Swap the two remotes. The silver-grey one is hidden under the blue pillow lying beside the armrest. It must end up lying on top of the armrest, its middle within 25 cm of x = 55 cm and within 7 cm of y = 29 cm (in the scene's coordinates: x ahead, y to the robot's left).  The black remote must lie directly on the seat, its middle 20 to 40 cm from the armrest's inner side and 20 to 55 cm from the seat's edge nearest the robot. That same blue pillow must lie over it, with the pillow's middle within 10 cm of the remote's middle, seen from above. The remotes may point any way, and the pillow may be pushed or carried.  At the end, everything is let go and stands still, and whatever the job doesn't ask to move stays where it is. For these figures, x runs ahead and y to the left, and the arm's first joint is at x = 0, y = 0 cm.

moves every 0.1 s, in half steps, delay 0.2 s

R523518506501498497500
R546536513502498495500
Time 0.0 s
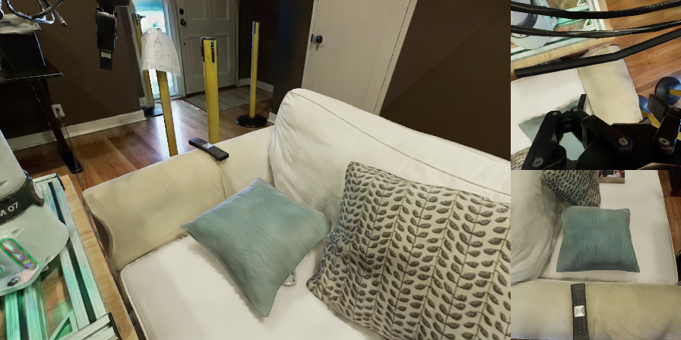C535 R424531389470595505462483591084e372444293

R567554518501496493500
R561550515499496494500
R567552514499496494500
R573554517499494494500
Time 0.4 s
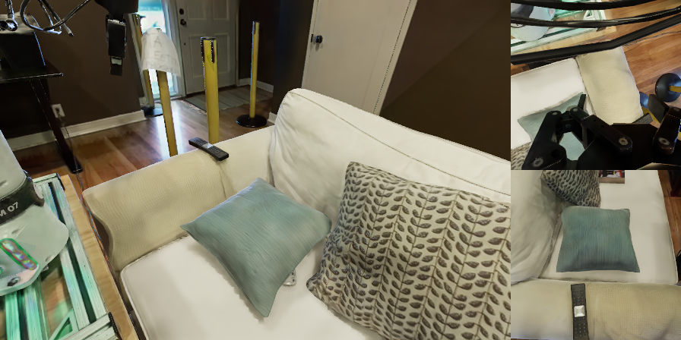C535 R429536391472596506461483590084e374441296

R581556520500494491500
R568544515499494494500
R569546517499494494500
R575546521501494493500
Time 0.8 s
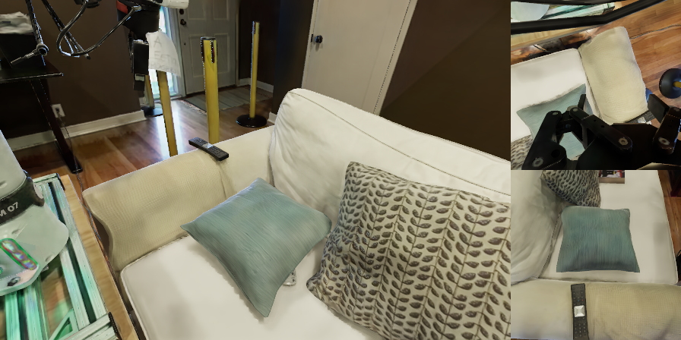C535 R437543393475597506459484590084e380438303

R583552524502494490500
R570542519501494493500
R572544520499494494500
R576546523499494494500
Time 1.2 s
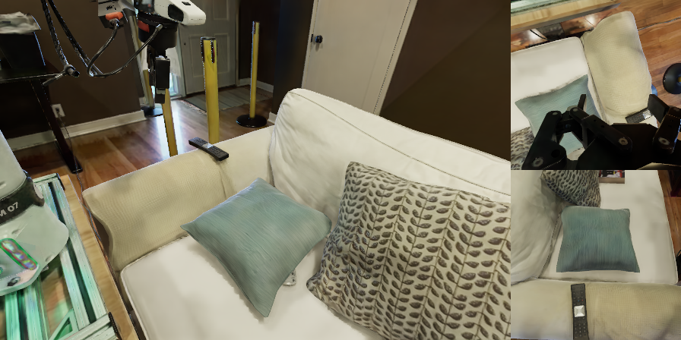C535 R447552395479598506457485589084e388434311

R586552524500494491500
R570544519499494494500
R572548520499494494500
R578550522501494493500
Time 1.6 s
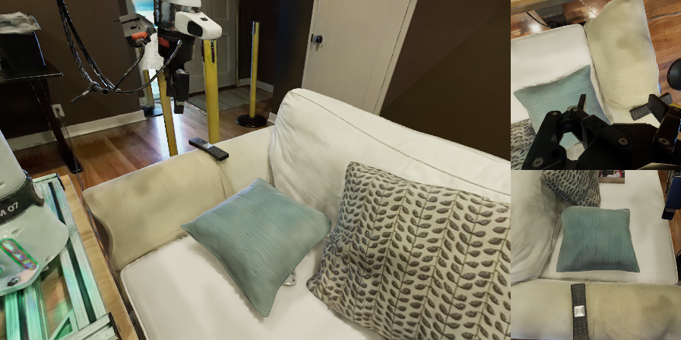C535 R455557398482598506456486589084e395433318

R586556524500494491500
R570544519501494493500
R572548520499494494500
R578550522501492493500
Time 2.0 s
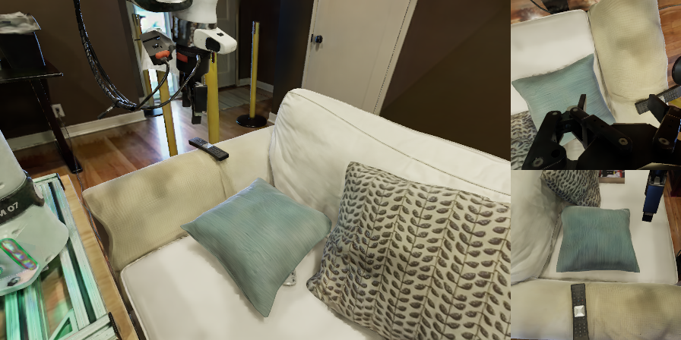C535 R465566400486599506454488588084e405433327

R586556524500492491500
R572548520501494493500
R573552522501494493500
R578554522501494493500
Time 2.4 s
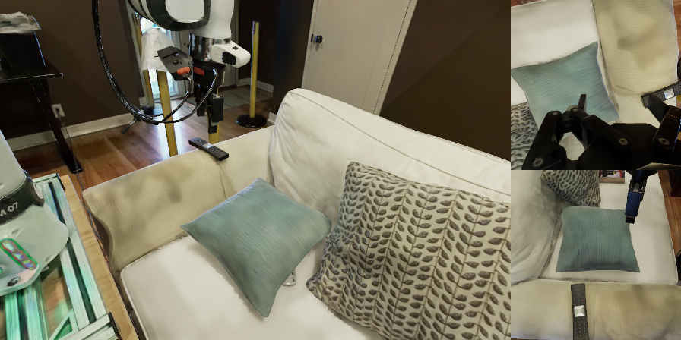C535 R474573403489599507452489587084e413434335

R586558524500494491500
R572546520501494493500
R575550521500494491500
R580554521500492491500
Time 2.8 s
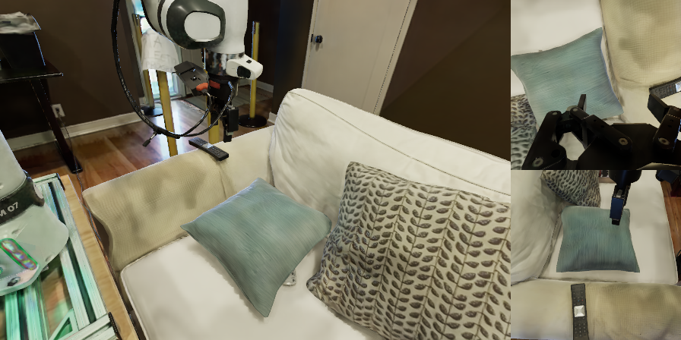C535 R482579405492599507451490587084e421437341

R585558523500492491500
R571548518501494493500
R575552521501494493500
R580554521500494491500
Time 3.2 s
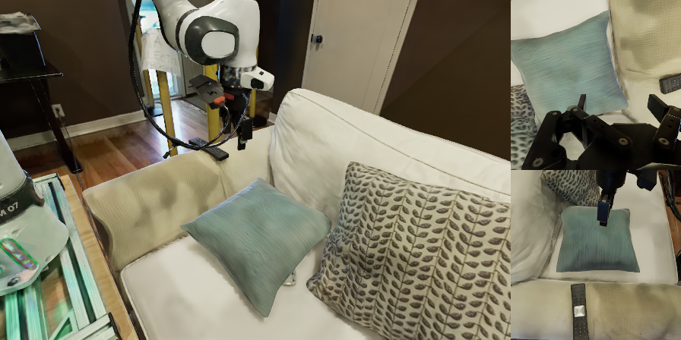C535 R491586408495600507449491586084e429442347

R588560524501492488500
R572550520500494491500
R574554519500494491500
R578554522500492491500
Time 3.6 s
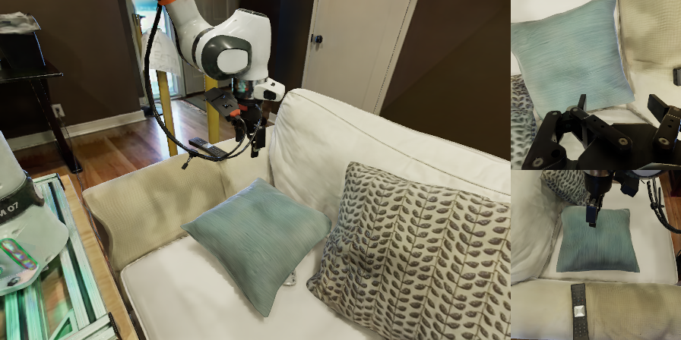C535 R500593411499600508448493585084e437447352

R588558524502492490500
R572548520500494491500
R577554520500494491500
R580556521500492491500
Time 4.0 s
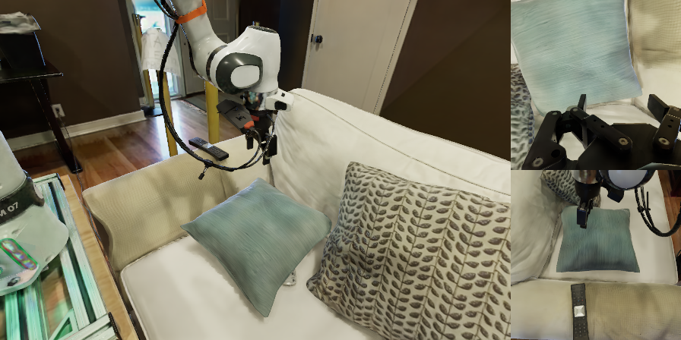C535 R510601413502600508446494584084e444455357

R587560526502492490500
R574550519502494490500
R577554520502494490500
R580556521502492490500
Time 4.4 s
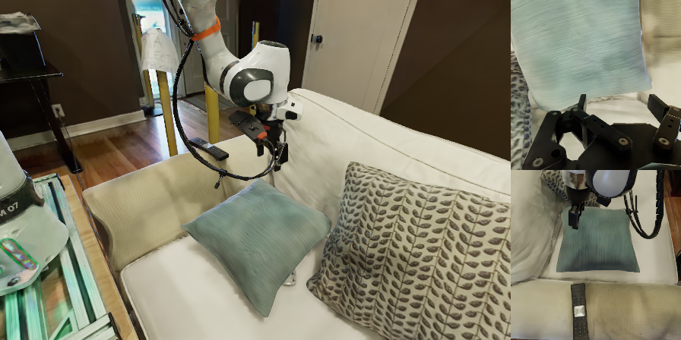C535 R519609416505599509445496583084e450462361

R583558524501492488500
R575550521500494491500
R570548519500494491500
R563542518500494491500
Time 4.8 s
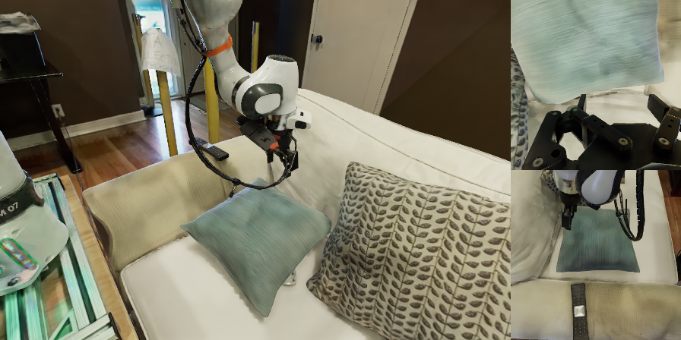C535 R528616418509599509444497583084e455470364

R557536516500494491500
R551530513501494493500
R546526511501494493500
R540522509499494494500
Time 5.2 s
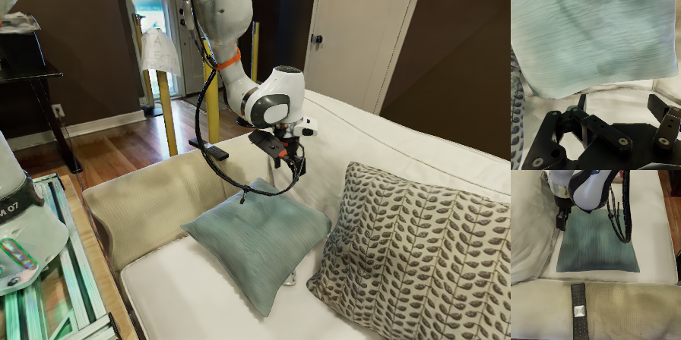C535 R534621420511599510443498582084e459477366

R537518506500494496500
R535516507500494496500
R532516506500494496500
R529516505500496496500
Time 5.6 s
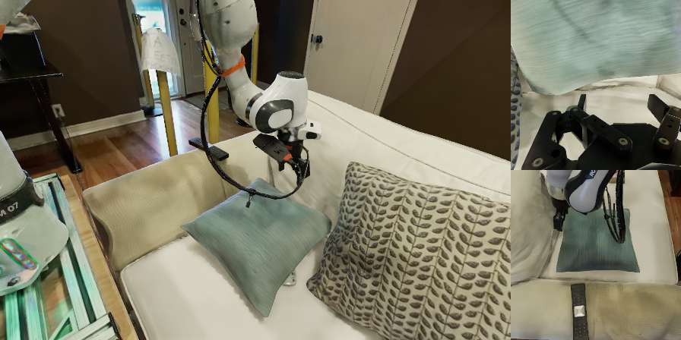C535 R537623421512599510442499582084e460481367

R524514504
R521510501
R518506500
R515504499
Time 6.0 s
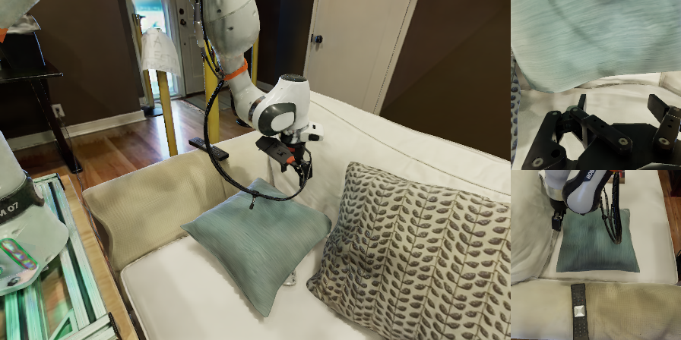C535 R539625422513599510442499582084e461483367

R515502499
R513502498
R511502499
R508502498
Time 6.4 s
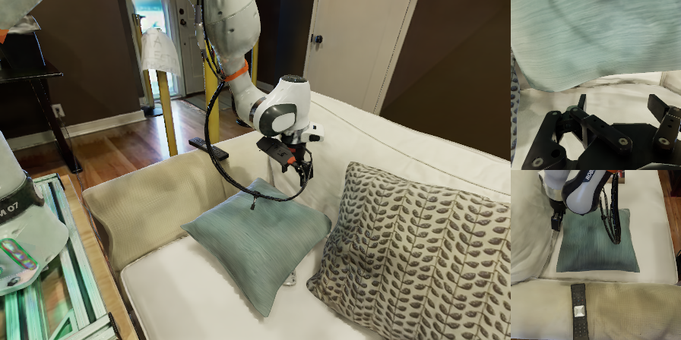C535 R540625422514599510442500581084e462484367

R504502500
hold
hold
hold
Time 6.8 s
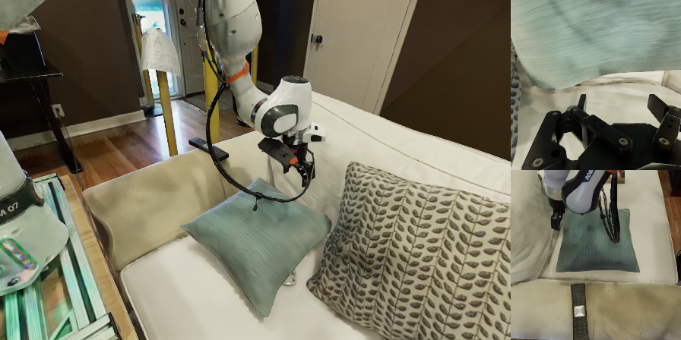C535 R541626422514598510441500581084e462485367

hold
R514522511500498500500
R532544520498498501500
R546566529497496504500
R537560522
R537570522
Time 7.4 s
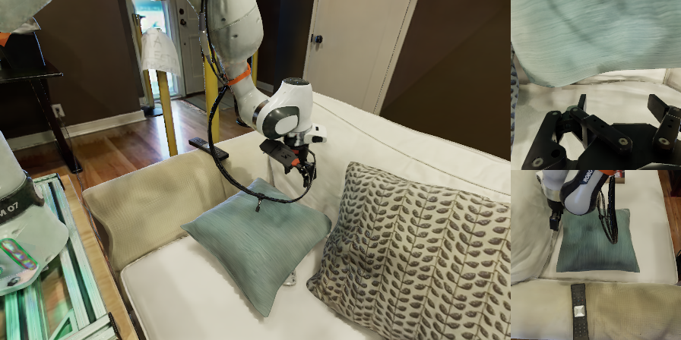C535 R544629424515598510440501580084e463490368

R538574523498498505500
R538576523498498505500
R530586521
R521596516
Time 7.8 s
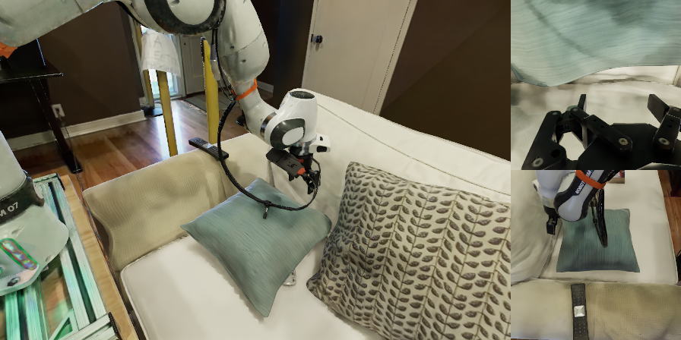C535 R549639427514599510439501579084e466502369

R513574513
R507578510
R506580508
R505562506
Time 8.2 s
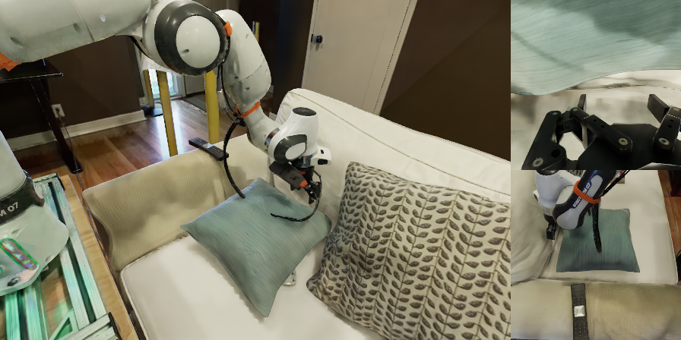C535 R551651428514599510438501579084e467516370

R482546487498498505500
R461532466496496506500
R457516463496496506500
R442504451497496508500
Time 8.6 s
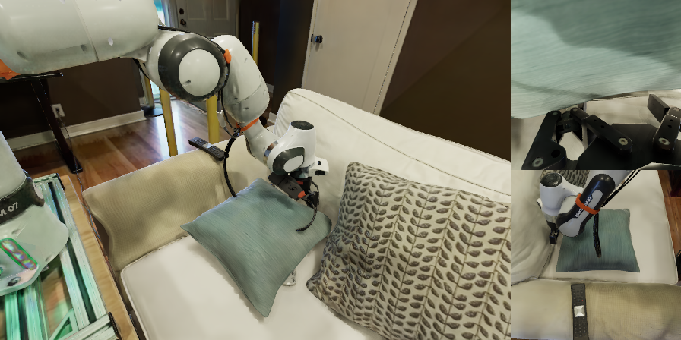C535 R550660426513599509437501578084e467523369

R425494439495496509500
R416484434496496511500
R406478428495496512500
R400472424495494512500
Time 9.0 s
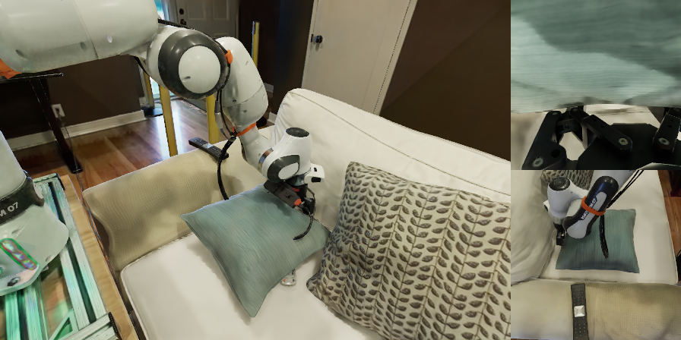C535 R546663421513599508436502577084e467521369

R403472425495494512500
R399470423495494512500
R398470421495494512500
R403470425495494512500
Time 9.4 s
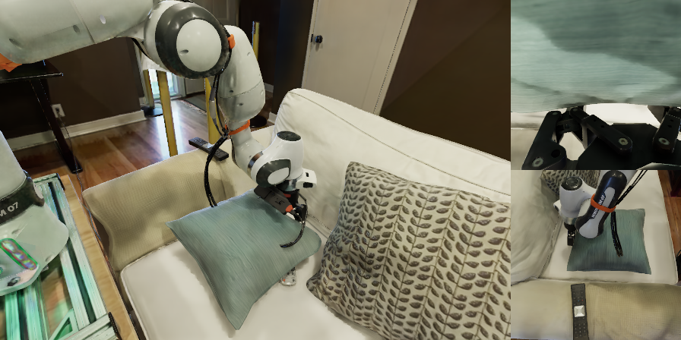C535 R536663411510599506434502575084e468512368

R399470423495494512500
R398470421495494512500
R402472424496494511500
R401472422495494509500
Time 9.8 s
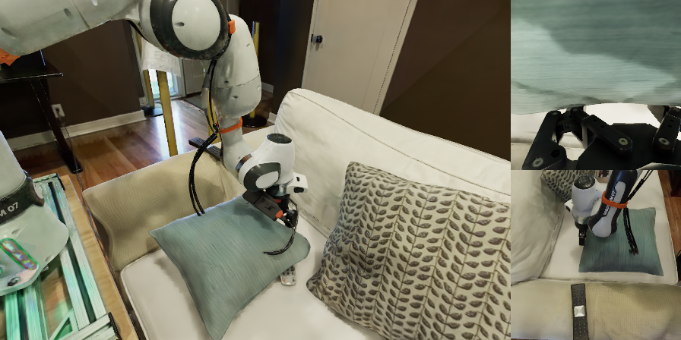C535 R526662402507600504431502573084e469504366

R400472420495494509500
R405472425495494509500
R404470423494494510500
R403470421494494510500
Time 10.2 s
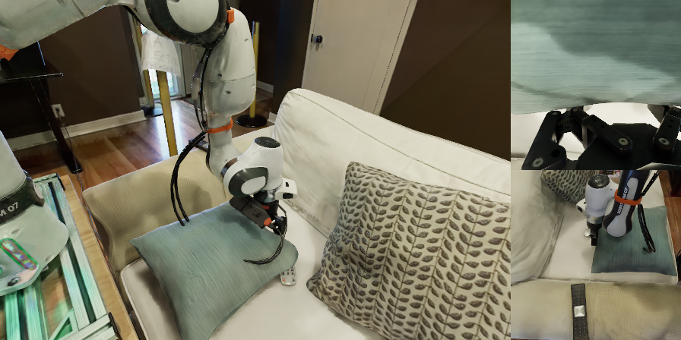C535 R515662393505600503429502570084e469499364

R413470427495494509500
R416468430496496506500
R422468432496498506500
R446422453
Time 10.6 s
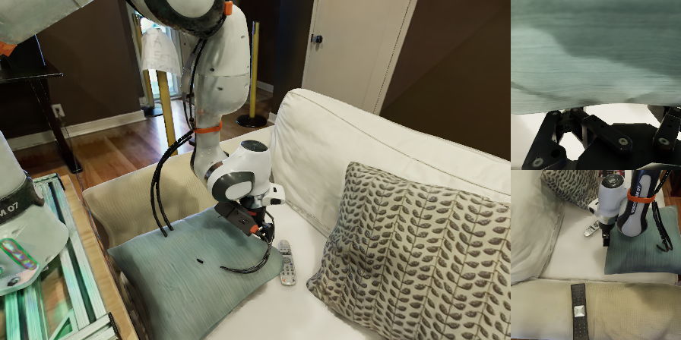C535 R506661385502600501427501568084e469495363

R471378474
R488336486
R488358488
R480350483496500506500
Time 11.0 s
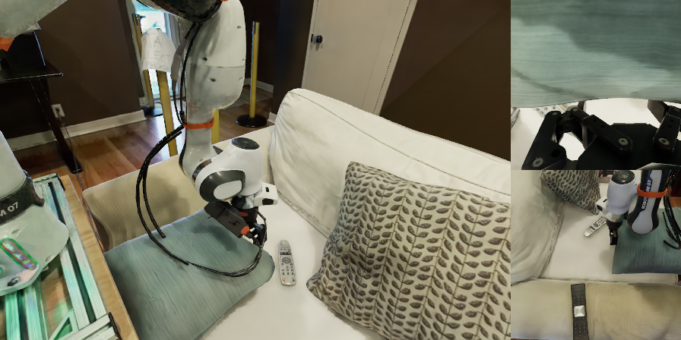C535 R502652381503600501427501568084e467486361

R455380460496502506500
R434400439496502506500
R417418423496502506500
R427440434496500506500
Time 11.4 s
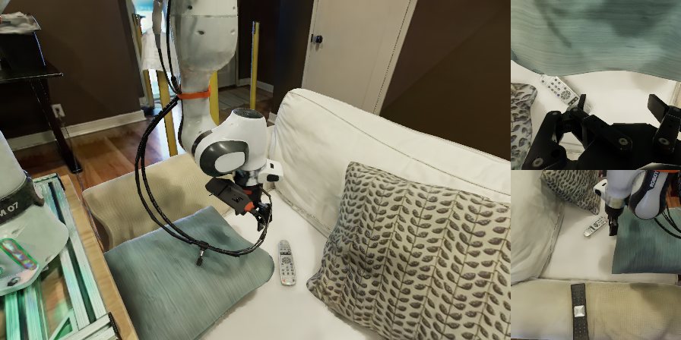C535 R502636380503600501427501568084e461472357

R428458431
R427474429
R433482433
R448512450
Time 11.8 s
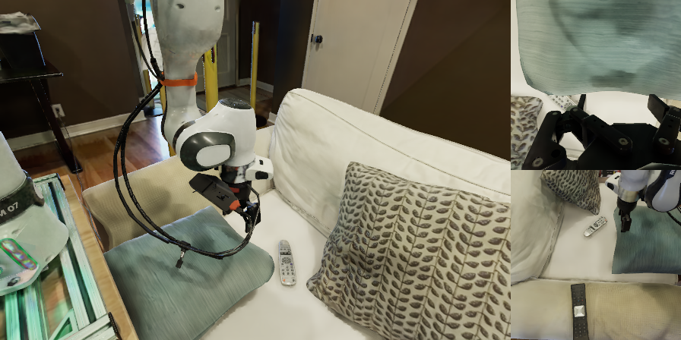C535 R493631372501600500427501568084e458465353

R469538469
R493556495
R510570511
R531572527
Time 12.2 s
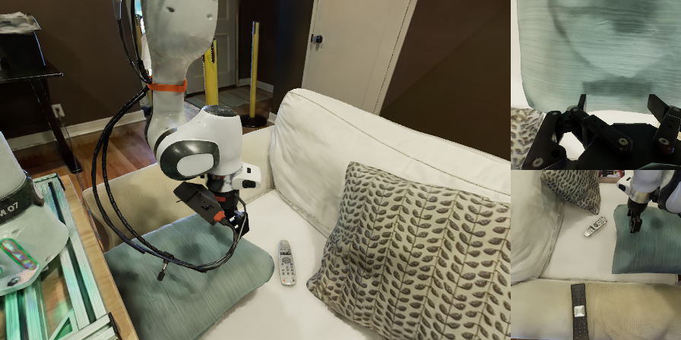C535 R487634366500600500427500568084e460467353

R541572538
R553550543499506503500
R562528545497508504500
R573506549497512504500
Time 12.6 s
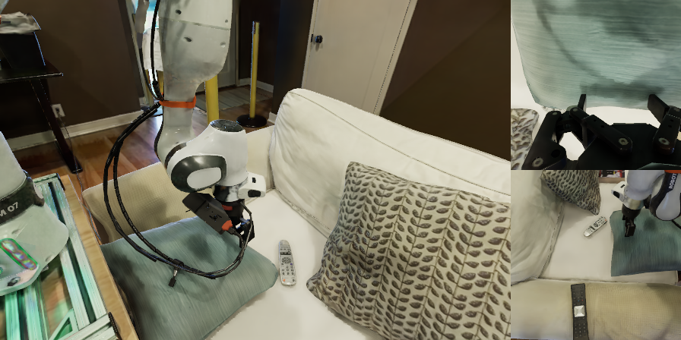C535 R493643371502600501426501567084e464475355

R558494540497512504500
R558486540497514504500
R558486540498516505500
R562486543496518506500
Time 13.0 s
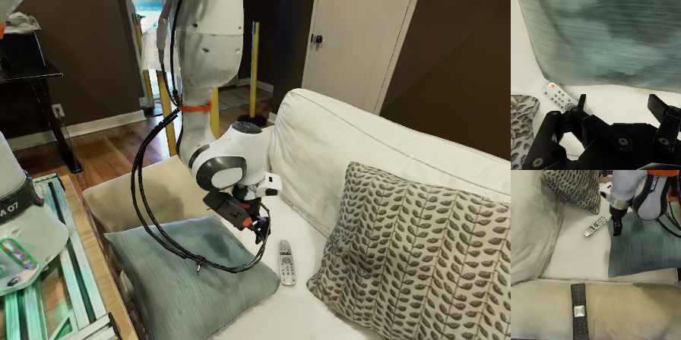C535 R505644377503600501427501568084e466478356

R550490538498516505500
R544492534498516505500
R533496531498514505500
R527498527496514506500
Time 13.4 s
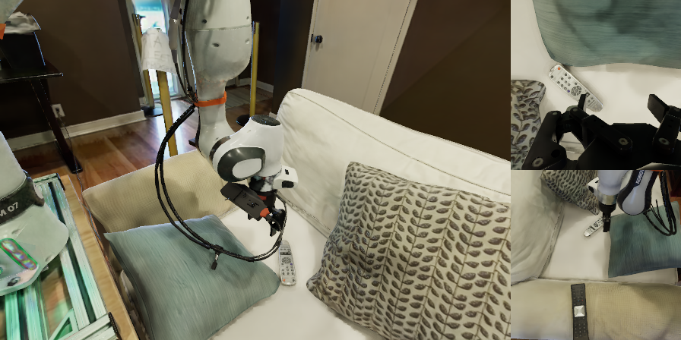C535 R514642381503600501429501571084e466479356

R523498524499514507500
R518498522498514505500
R512498519498512505500
R506498517498512505500
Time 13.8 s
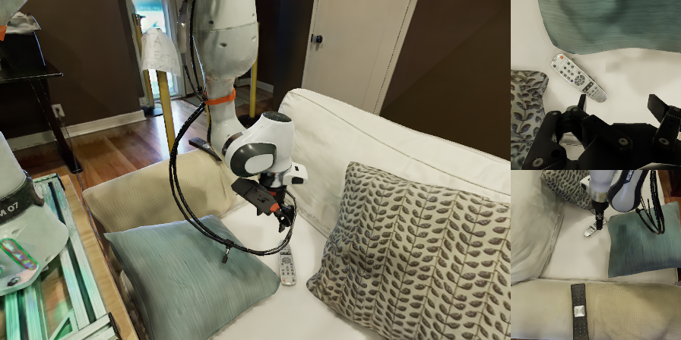C535 R521641385503600501431501572084e467480356

R504498516497512508500
R504498516497512508500
R504498516498510505500
R500498513498510505500
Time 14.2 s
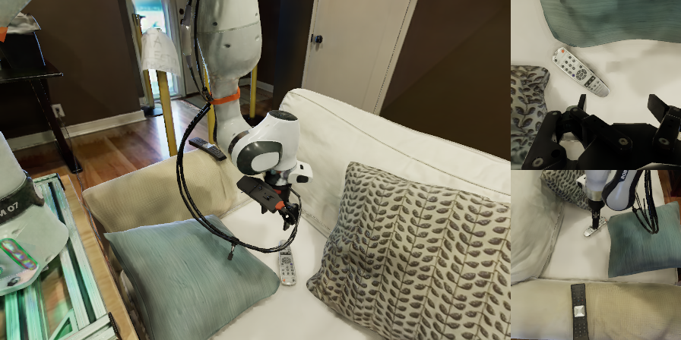C535 R524640386503600501432501573084e467481357

R494500510498510505500
R488500508499510507500
R487500506499510507500
R486498507497510508500
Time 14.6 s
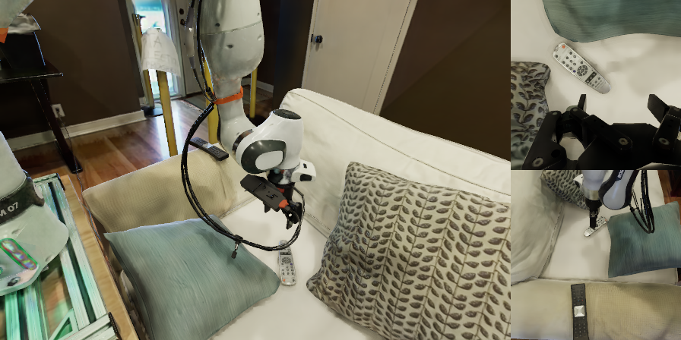C535 R525640387503600501432501574084e467482357

R486498507498510505500
R489498505498508505500
R491498504
R496496500
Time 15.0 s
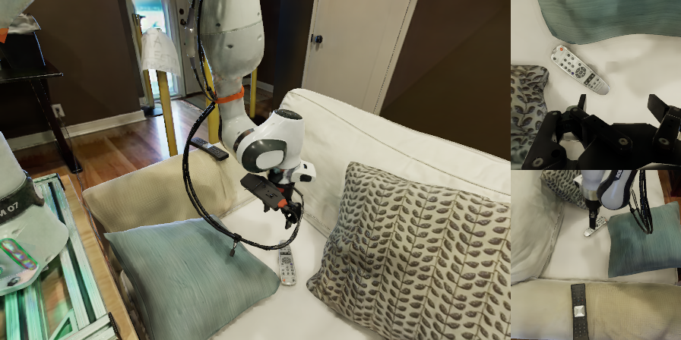C535 R524641388501600500435500576084e467482357

R499496498
R501496497
R501496497
R501496497
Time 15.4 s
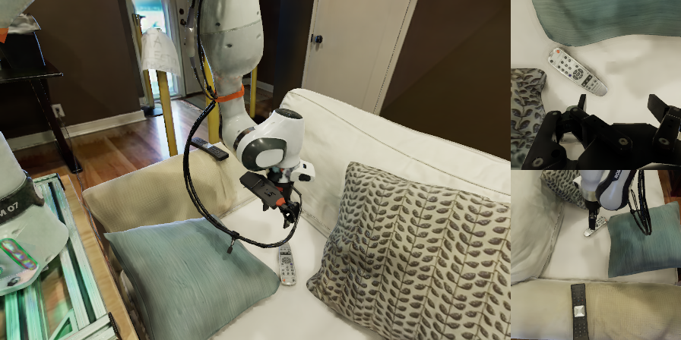C535 R524640388500600500436500577084e467482358

R501496497
R501496497
R501496497
R501496497
R499498498
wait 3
R505510491500482500500
R512520483499468498500
R517530476499454498500
R523540471500448500500
R528550471502444499500
R532554475504442500500
